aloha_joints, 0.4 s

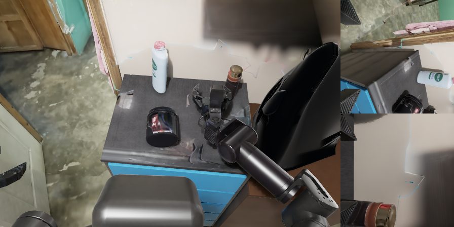R joints -46 -38 58 -97 -61 9 -47, 677 -152 112, 98 0 -22, 0 -100 0, 99. L joints 26 24 75 -151 8 72 -87, 266 439 195, 76 -32 -57, -39 -92 1, 103. Camera 0 -48 867, 57 5 -82, 10 -100 0
[0.450, 0.418, 1.313, -2.640, 0.135, 1.264, -1.524, 1.00, -0.797, -0.667, 1.015, -1.690, -1.068, 0.150, -0.819, 0.96]

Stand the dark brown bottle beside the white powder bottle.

[0.450, 0.418, 1.313, -2.640, 0.135, 1.264, -1.524, 1.00, -0.733, -0.782, 0.992, -1.654, -1.084, 0.030, -0.793, 0.96]
